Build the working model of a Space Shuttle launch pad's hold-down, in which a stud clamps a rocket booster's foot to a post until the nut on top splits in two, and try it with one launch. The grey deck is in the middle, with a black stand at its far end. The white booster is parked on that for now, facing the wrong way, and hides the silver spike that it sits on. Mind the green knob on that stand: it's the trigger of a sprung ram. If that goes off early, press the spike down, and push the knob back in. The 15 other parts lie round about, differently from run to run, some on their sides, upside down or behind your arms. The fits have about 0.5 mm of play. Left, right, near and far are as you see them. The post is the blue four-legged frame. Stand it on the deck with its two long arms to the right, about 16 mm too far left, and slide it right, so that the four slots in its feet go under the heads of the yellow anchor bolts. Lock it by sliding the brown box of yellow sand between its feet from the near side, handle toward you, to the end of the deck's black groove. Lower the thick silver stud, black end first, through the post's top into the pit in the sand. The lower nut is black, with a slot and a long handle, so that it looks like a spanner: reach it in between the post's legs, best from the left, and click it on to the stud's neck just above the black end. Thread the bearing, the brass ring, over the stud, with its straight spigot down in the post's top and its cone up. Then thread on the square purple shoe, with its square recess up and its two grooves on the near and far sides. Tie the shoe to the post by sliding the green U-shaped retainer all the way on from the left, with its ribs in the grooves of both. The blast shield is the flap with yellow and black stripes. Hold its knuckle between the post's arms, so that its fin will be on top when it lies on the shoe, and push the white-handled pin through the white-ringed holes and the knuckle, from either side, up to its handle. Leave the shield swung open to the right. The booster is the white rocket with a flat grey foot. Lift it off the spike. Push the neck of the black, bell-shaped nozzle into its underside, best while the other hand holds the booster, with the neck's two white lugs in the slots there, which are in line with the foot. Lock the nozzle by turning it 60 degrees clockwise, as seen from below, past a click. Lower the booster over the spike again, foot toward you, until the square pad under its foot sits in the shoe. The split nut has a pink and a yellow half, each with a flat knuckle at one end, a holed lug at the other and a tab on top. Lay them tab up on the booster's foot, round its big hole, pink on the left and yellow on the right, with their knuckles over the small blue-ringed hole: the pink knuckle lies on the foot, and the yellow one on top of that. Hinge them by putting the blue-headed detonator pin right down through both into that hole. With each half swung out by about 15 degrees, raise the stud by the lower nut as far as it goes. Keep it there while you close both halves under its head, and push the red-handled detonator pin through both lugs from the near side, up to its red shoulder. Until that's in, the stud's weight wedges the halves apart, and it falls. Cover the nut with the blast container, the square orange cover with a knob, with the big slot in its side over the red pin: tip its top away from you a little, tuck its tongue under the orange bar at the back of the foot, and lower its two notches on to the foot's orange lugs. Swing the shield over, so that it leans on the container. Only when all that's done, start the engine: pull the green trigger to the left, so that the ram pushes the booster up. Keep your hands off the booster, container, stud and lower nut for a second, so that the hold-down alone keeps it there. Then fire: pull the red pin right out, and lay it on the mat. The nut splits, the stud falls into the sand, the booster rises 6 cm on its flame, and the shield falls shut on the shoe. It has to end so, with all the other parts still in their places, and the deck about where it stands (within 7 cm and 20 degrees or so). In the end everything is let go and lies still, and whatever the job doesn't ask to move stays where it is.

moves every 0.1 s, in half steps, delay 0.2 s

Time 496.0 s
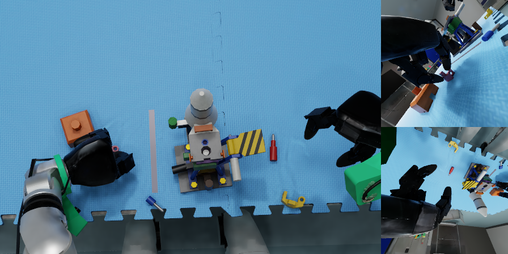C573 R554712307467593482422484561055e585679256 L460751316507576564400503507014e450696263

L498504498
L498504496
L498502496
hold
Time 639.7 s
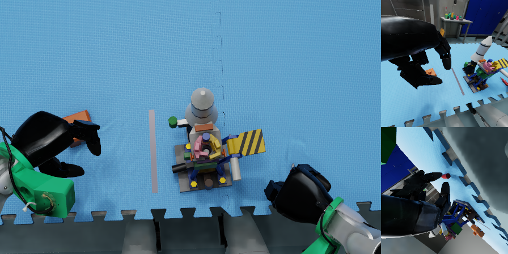C573 R547749297513587548403502523018e584687250 L457717304540591492439520424030e430679247

R503436516466516530505 L558548498509458491506
R501436514464514531505 L556546500509458491505
R503434516466516530505 L554548498509458491505
R507434517466516530505 L554546498509458491505
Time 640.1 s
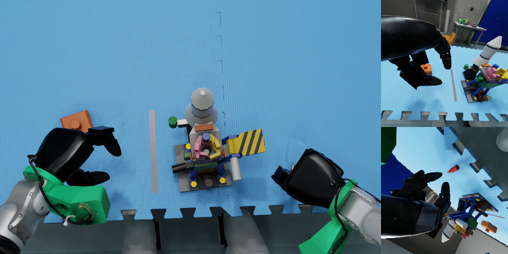C573 R549739300505595531405495532019e586680252 L466724303548588506461527412032e429681243

R507432519466518530505 L556546496509458491505
R507430519466518532505 L552546496509456491505
R509428519468518530505 L555546494507458490505
R505446514480512523505 L530530496506472498505
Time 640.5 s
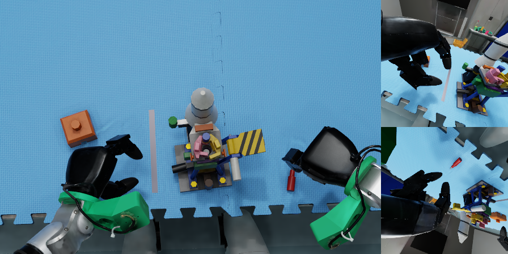C573 R551730302493599510410489543019e586675253 L476733303551583523488533406032e432690243

R503450516485510519505 L533524494506478496505
R503452516485510519505 L528524496506478498505
R505448518485512519505 L537526493504480494505
R501458514491508517505 L524518496504486498505
